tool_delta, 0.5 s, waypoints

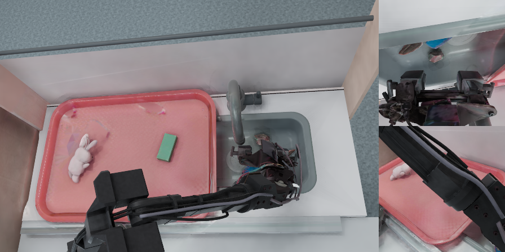R 16 692 228, -7 75 65, -98 -17 8, 44. Camera 711, -18 90 39, 98 20 0

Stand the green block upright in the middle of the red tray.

R500611457508531525501
